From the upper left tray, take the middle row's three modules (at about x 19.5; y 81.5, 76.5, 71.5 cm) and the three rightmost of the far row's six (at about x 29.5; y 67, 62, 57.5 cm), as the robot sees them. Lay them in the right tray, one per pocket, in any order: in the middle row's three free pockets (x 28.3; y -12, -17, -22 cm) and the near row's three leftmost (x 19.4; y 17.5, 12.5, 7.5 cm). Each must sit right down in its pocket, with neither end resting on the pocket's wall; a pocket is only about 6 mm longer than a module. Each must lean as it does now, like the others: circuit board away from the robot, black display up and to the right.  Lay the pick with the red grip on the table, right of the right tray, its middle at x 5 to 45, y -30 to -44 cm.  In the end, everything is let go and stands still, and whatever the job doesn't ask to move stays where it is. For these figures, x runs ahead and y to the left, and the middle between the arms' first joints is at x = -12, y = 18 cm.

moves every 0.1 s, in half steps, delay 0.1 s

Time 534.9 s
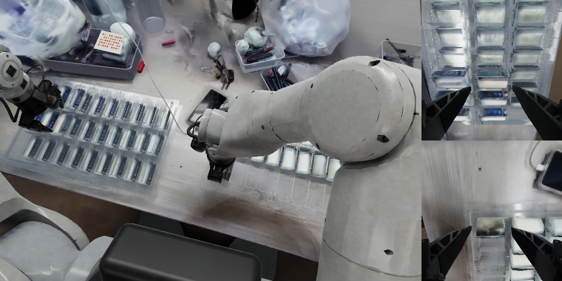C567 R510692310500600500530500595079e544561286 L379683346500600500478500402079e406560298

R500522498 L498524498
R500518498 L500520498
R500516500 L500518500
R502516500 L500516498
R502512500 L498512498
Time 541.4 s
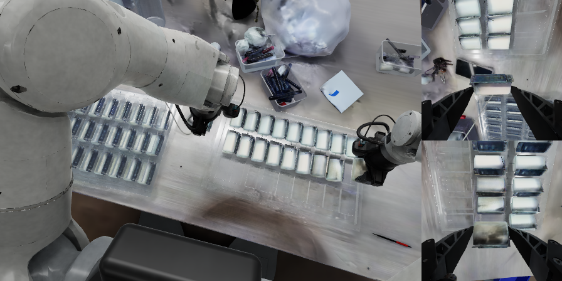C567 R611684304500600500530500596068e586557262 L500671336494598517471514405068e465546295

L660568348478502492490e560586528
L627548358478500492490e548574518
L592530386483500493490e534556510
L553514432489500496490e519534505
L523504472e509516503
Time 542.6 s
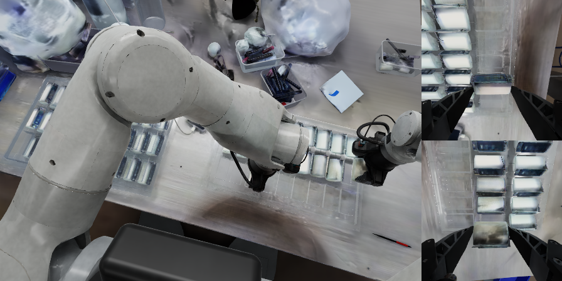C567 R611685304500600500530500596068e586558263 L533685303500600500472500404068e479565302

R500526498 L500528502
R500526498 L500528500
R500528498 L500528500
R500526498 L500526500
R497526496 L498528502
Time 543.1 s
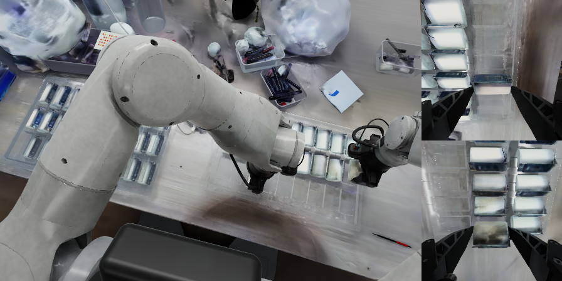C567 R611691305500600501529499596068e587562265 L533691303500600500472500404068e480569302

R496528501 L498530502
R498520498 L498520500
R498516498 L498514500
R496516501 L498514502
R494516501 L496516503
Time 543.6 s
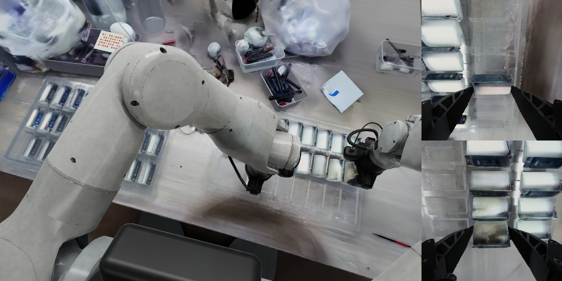C567 R611696305500600500529500596068e588566267 L533696303500600500472500404068e481573303

R494514499 L496514503
R496508501498500500514 L498508502500500500514
R498504500498500500512 L498504500500500502513
R498500502500500500509 L498502500500500502509
Le495506505
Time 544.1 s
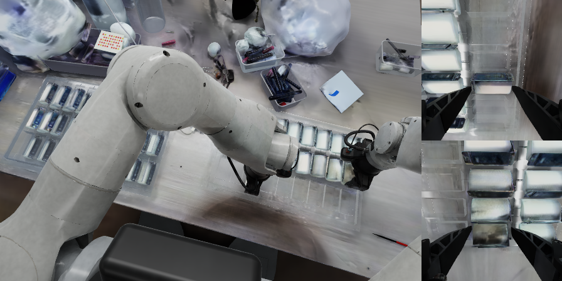C567 R610698305500600500529500596078e588567268 L532698303500600500472500404079e482574303

Le493506505
hold
hold
R498488500 L500488502
R498476500 L500476502
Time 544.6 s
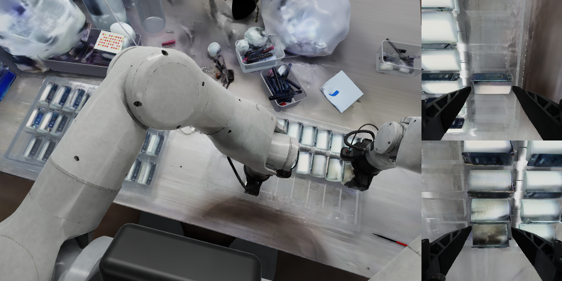C567 R610698305500600500529500596079e588567267 L532698303500600500472500404079e481574304

R500458502 L500458502
R500446502 L500448500
R505440495 L467442506
R509440484 L431442510
R511440480 L413442515
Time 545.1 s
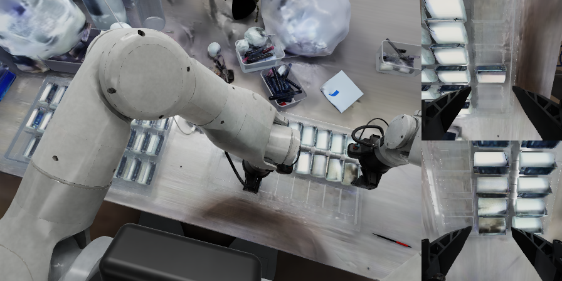C567 R610687303500600499530501596079e586559263 L528687304500600500472500404079e475565303

R509440480 L413442515
R509440480 L411440514
R509442480 L413440513
R511440480 L413442513
R511440480 L413442513e419440466
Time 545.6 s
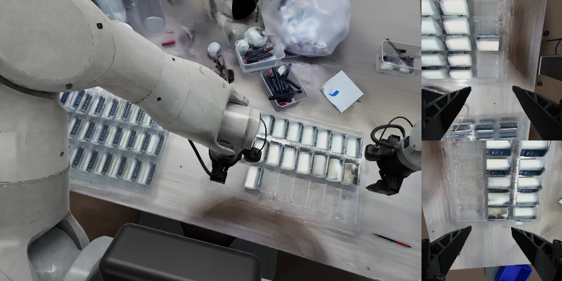C567 R613673297500600499530501596079e585548254 L506673307500600500472500404079e455550302

R511440480 L413440513e417442458
R509440480 L414440517
R509440480 L413442515
R511440482 L413442515
R511440480 L415440515
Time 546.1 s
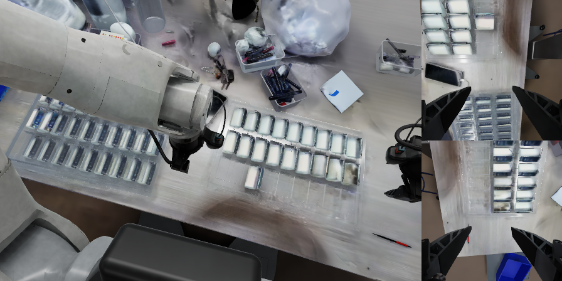C567 R615659291499600499530501595079e582540245 L484659310499600499471499404079e435538292

R511440480 L415440515
R506462489 L451464509
R504484499 L485488505
hold
hold
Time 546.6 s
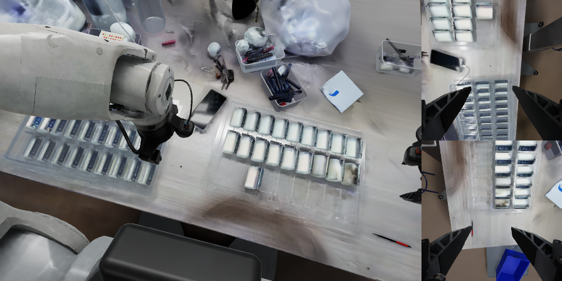C567 R616651288500600500530500595079e579535239 L472650312500600500472500404079e421533282

hold
L502502510501500496500e494504503
L502504536502498489500e488510510
L497506576503494483500e481520518
L483510611504490479500e474530527
L453520636508488478500e467538532
L413532649509486482500e459546534
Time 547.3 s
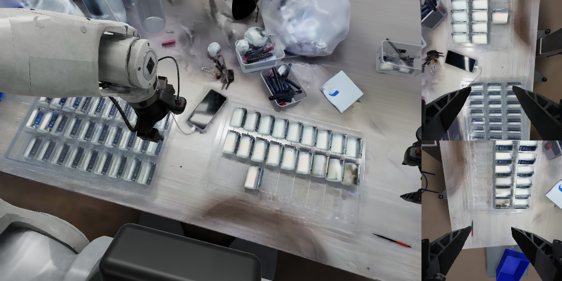C567 R616651288500600500530500596079e579535239 L470651330513599504475507403079e417538285

L366546648510486486500e455554532
L320562629509488494500e452558529
L277574596505490505500e454562524
L252580554500494512500e454562518
L242578511495496517500e455560512
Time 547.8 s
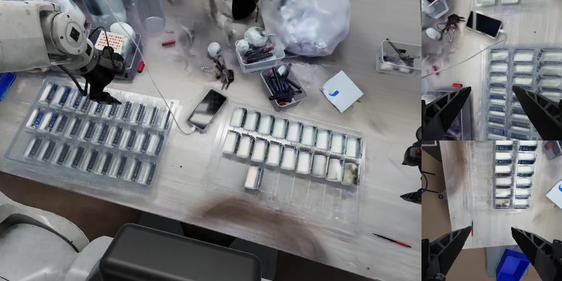C567 R616651288500600500530500596079e579535239 L430664361519597512481516403079e406551292

L246570474490498522500e461556507
L270554449486500523500e466550504
L306540437485502521500e472540501
L354526442487502517500e480530500
L412514463492500510500e487520498
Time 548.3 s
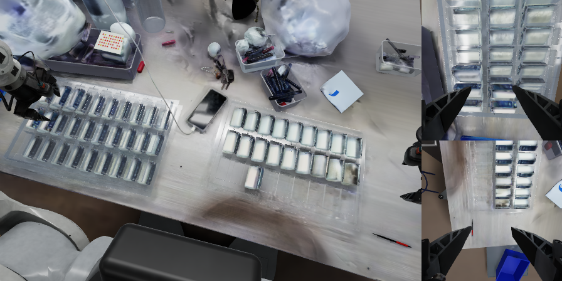C567 R616651288500600500530500596079e579535239 L375678352503600503478503403079e397563293

L463504484e494508499
L491502495
L498500500
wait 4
L500512500
L500524500
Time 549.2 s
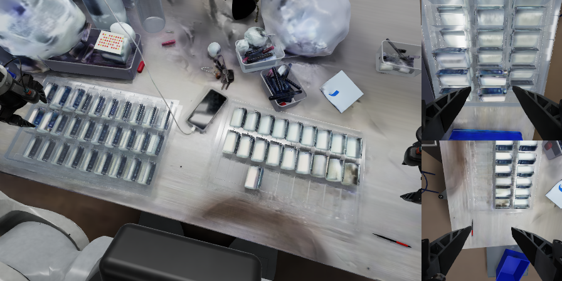C567 R616651288500600500530500596079e579535239 L367679349500600500478500402079e396565293

L500530498
L500530498
L498530498
L498522498
L498516500
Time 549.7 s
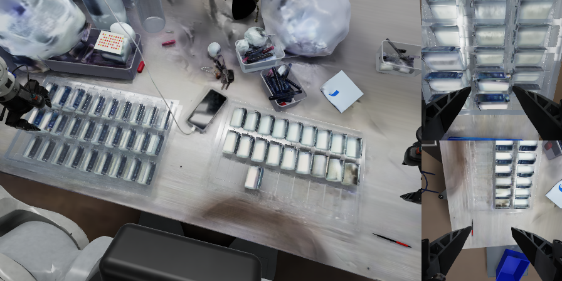C567 R616651288500600500530500596079e579535239 L367686349500600500478500402079e396569295

L500516502
L500514500
L500512498
L498508500
L498506500
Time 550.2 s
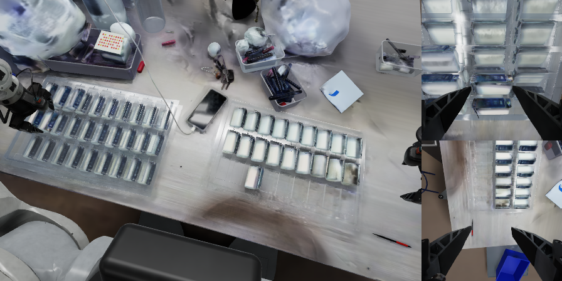C567 R616651288500600500530500596079e579535239 L367689349500600500478500402079e396571296

L498502500500502500477
L500500502500502500477
L500500502500500500487
L500500500500500500489
L500500500500500500489
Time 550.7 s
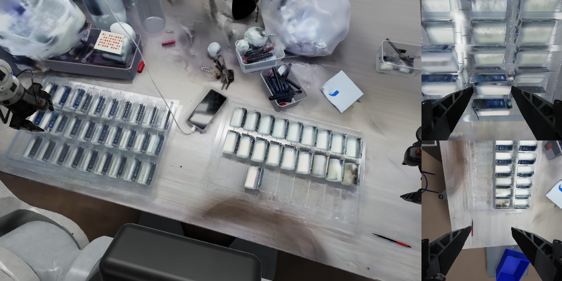C567 R616651288500600500530500596079e579535239 L367689349500600500477500403068e396572296

L500500500500500500489
L500496500
L500490500
L502482500
L504478499
L504474499
L504470501
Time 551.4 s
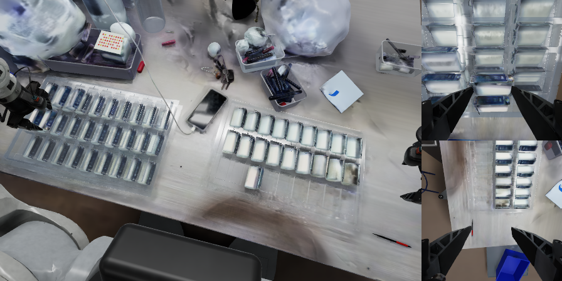C567 R616651288500600500530500596079e579535239 L367686348500600500477500403068e396569295

L508458501
L510448500
L540440487
L570440473
L588438468
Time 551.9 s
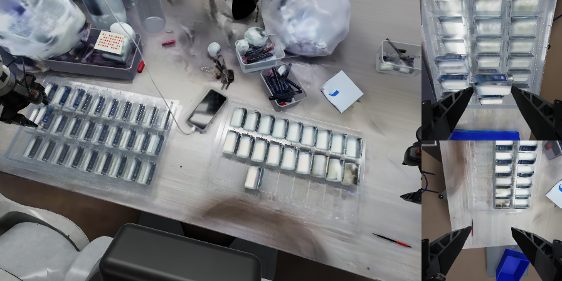C567 R616651288500600500530500596079e579535239 L373675346499600499478499403068e398559290

L587438466
L586440467
L586440467
L585440465
L585440465
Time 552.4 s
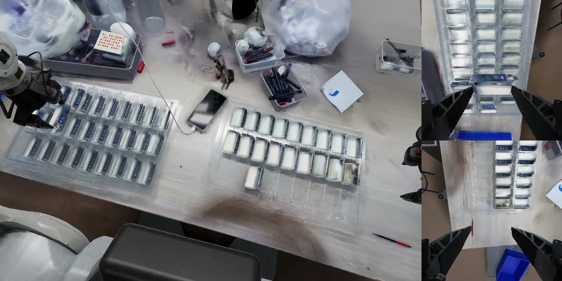C567 R616651288500600500530500596079e579535239 L394660337500600500478500402068e405541281

L587440464
L587440466
L586440467
L586440467
L551464481
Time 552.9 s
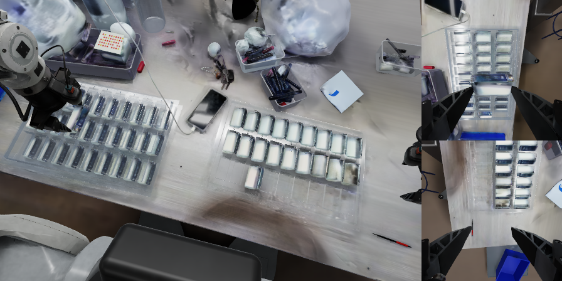C567 R616650288500600500530500596079e579535239 L416646328500600499478499402068e414530269

L515488495
hold
hold
L505500507502500502490e505498503
L521500529507498503490e519498517
L550504552511498506490e539498538
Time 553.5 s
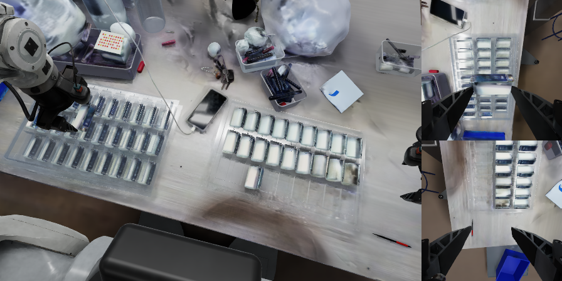C567 R616650288500600500530500596079e579535239 L421643328500600501478501402068e419528267

L578512574514500510490e559502557
L612526580516504509490e574510572
L645546574515506505490e588522582
L675566550511508504490e596536587
L698588518506510501490e601552588
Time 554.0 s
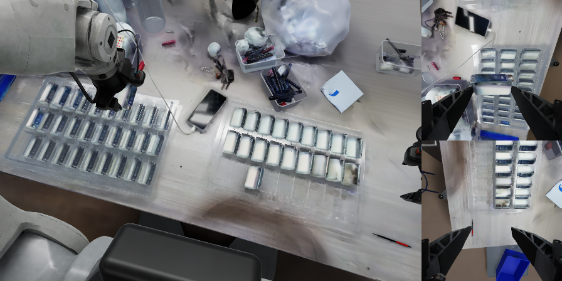C567 R616650288500600500530500596079e579535239 L447649347494599516478514403068e435531282

L717606476499510496490e604566583
L717614429493508495490e602578573
L708612388487508494490e596584562
L684602360481508493490e586586548
L656584349479508494490e573582536
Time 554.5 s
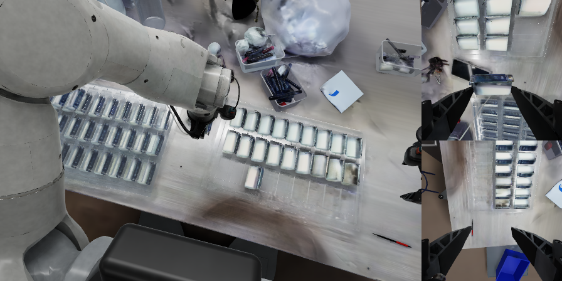C567 R616650288500600500530500596079e579535239 L498673334497599514474512404068e459547299

L623562355479504496490e559572524
L588540379481504497490e543556515
L552520426489502498490e526534508
L523508470e511514502
L507502493
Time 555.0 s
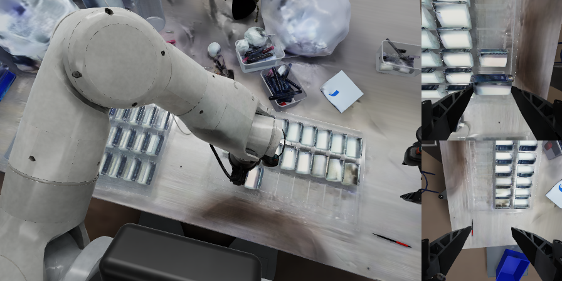C567 R616650288500600500530500596079e579535239 L521685307500600500472500404068e471561304

hold
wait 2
L500512500
L500524500
L500526500
L500526500
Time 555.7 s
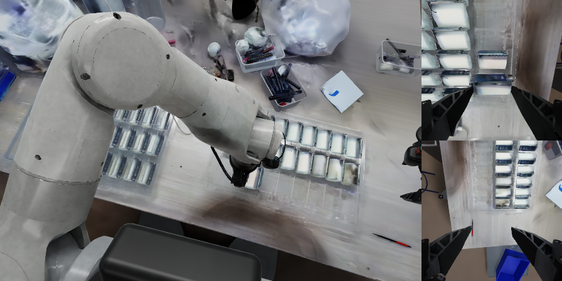C567 R616650288500600500530500596079e579535239 L522688306500600500472500404068e472563305

L500528502
L500524500
L498524500
L496528501
L496520501e497520509
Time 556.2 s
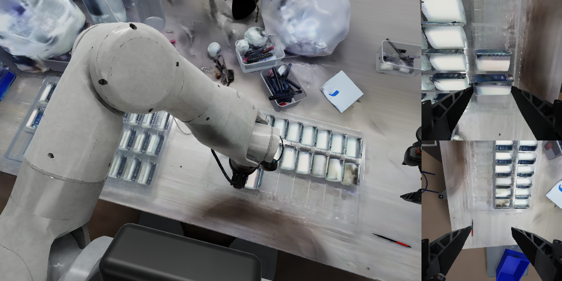C567 R616650288500600500530500596079e579535239 L522694307500600500472500404068e473567306

L496514501e495516509
L498514500
L496516501
L494514503
L496508503500500500514
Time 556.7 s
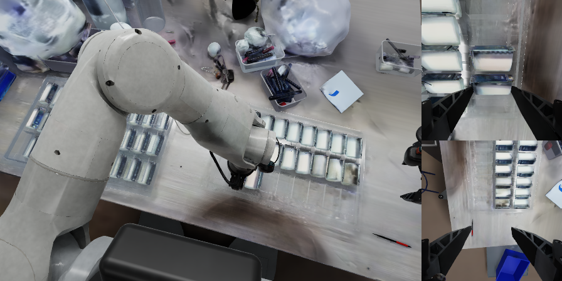C567 R616650288500600500530500596079e579535239 L521698307500600500472500404068e473571307

L498504500500500500513
L498502500500500500509
hold
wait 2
L500488500
L500476500
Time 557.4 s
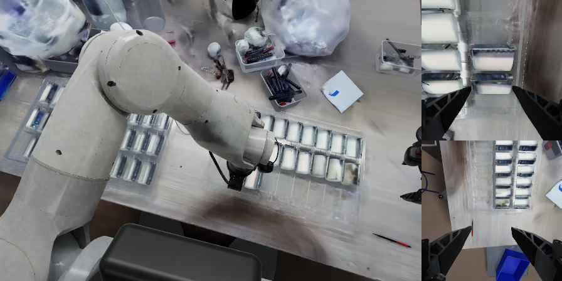C567 R616650288500600500530500596079e579535239 L521698307500600500472500404079e473571307

L502458502
L500448502
L467442508
L431440512
L413440513
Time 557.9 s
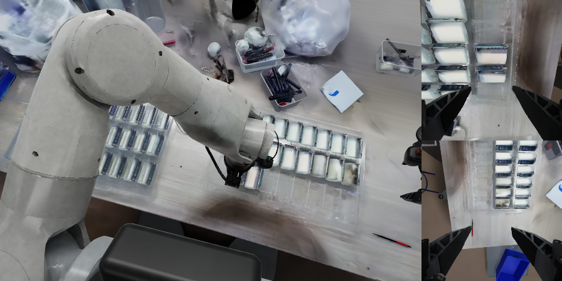C567 R616650288500600500530500596079e579535239 L516687307500600500472500404079e467562306

L413440513
L415440513
L415440515
L413440515
L413440513
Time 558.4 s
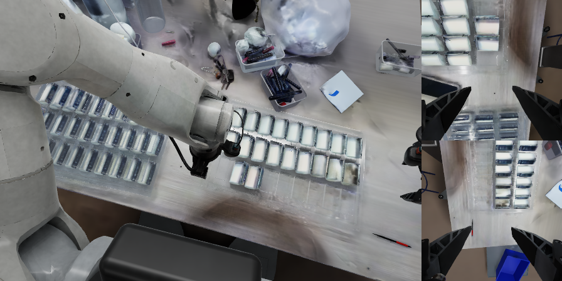C567 R616650288500600500530500596079e579535239 L494673310500600500472500404079e447547301

L415440513
L415440515
L415440515
L415440515
L415442515
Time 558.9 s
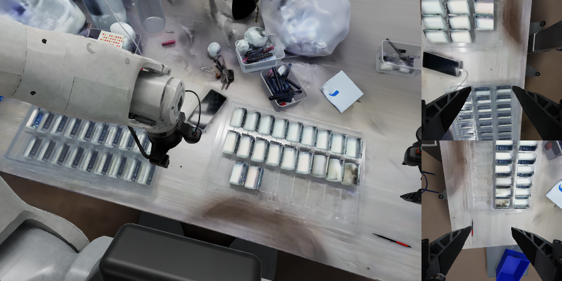C567 R616650288500600500530500596079e579535239 L473659313500600499471499404079e427537289

L415442515
L449464511
L485486507
hold
hold
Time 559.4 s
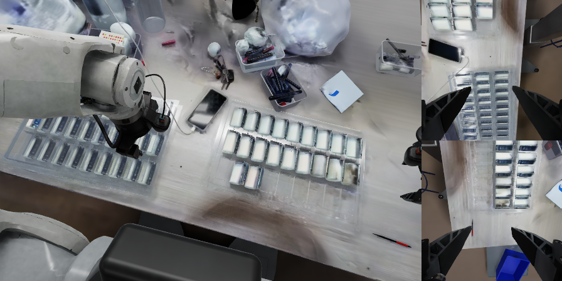C567 R616650288500600500530500596079e579535239 L460650316500600500472500404079e416533277

hold
L501498504e498502500
L504500522499500494500e495506507
L504504548502498487500e491514518
L498510569503494483500e486520525
L487514588503492481500e484528533
L470520605503492483500e480536538
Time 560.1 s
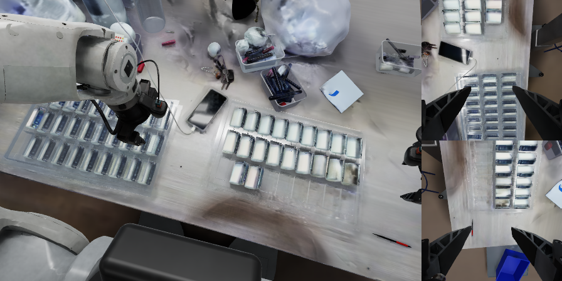C567 R616650288500600500530500596079e579535239 L460651326510600501473504404079e414536280

L449528613505490483500e479542540
L422536613505488485500e475548541
L390546611506488489500e472554539
L363554599505490495500e472558537
L335562580504492501500e471560533
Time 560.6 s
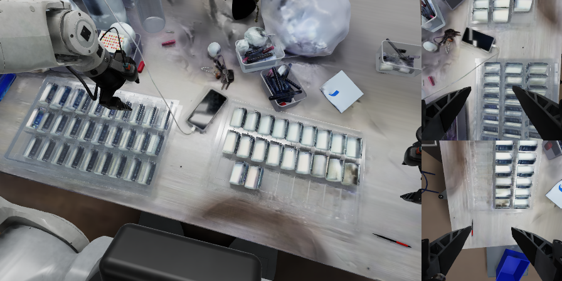C567 R616650288500600500530500596079e579535239 L443659354523597508481512403079e407547289

L317566559503494506500e470562528
L301566533500494510500e472562523
L296560507497496515500e473560517
L298550485495500519500e473556511
L310540469493500519500e475550506
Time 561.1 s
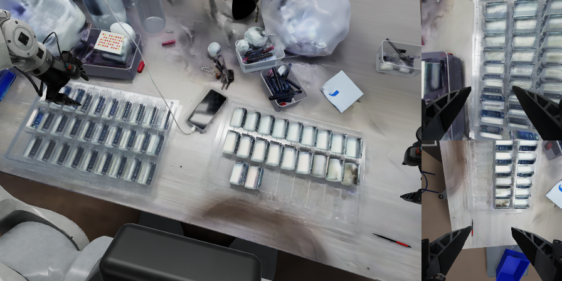C567 R616650288500600500530500596079e579535239 L396673363516598509482512402079e400562295

L328530457491502520500e478546502
L350520453491502518500e480540502
L379510456490502514500e484532499
L410504463492502512500e487524498
L448502479495502509500e494512499
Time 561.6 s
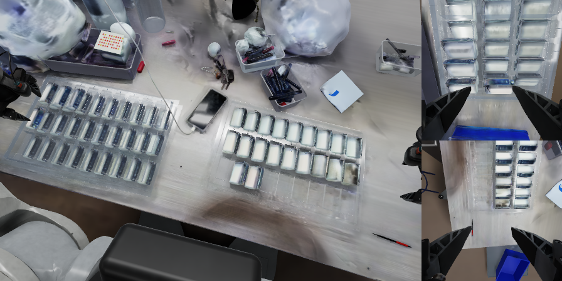C567 R616650288500600500530500596079e579535239 L360679353502600501478502402079e395572296

L478502492e498504500
L496500499
hold
hold
hold
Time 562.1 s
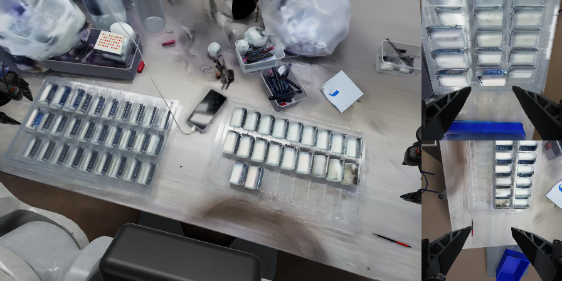C567 R616650288500600500530500596079e579535239 L355679351500600500477500403079e395573296

hold
L498512502
L498524502
L500530500
L500530498
L500530498
L500522498
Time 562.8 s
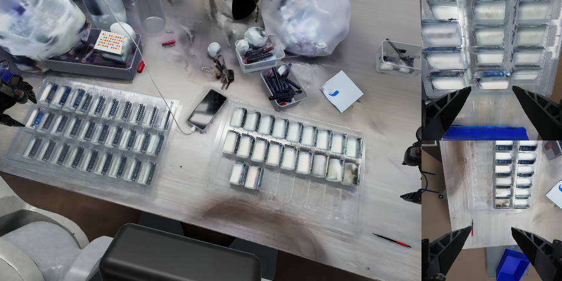C567 R616650288500600500530500596079e579535239 L355684352499600500477500403079e395577297

L500518500
L500516502
L500514500
L500510500
L500508500
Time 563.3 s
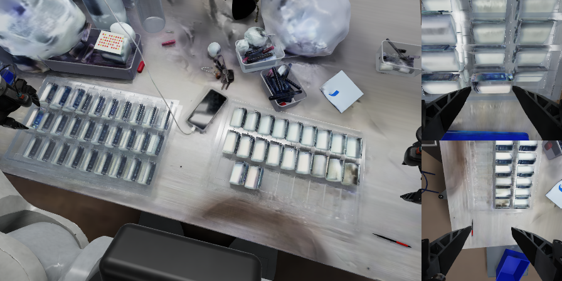C567 R616650288500600500530500596079e579535239 L355688352499600500477499403079e395580298

L502506500
L502504500500500498477
L500502500500500498477
L498500500500500500487
L500500498500500500489
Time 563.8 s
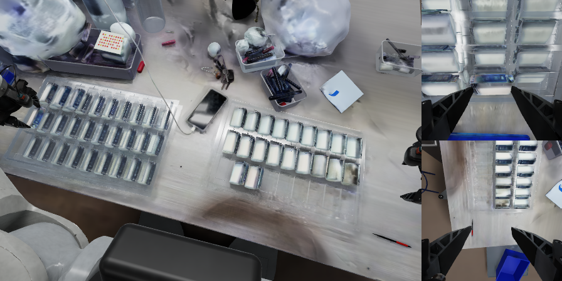C567 R616650288500600500530500596079e579535239 L355689352500600500477500403068e395581299

L500500498500500500489
L500500500500500500489
L500496500
L500490500
L502482500
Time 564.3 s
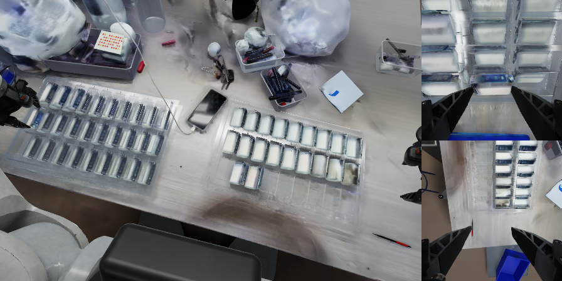C567 R616650287500600500530500596079e579535239 L355689352500600500477500403068e395580298

L504478499
L504474499
L506470501
L508458501
L511446502
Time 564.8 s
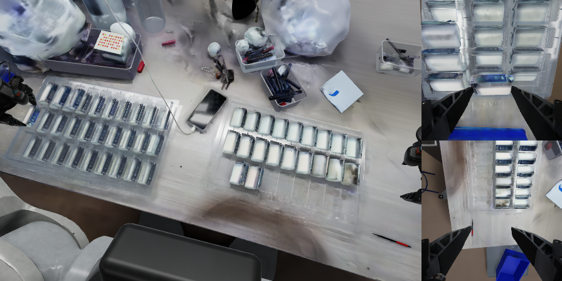C567 R616650287500600500530500596079e579535239 L356683351500600499477499403068e395574296

L541440489
L573440477
L590438470
L588436468e520412452
L587438466e524420449
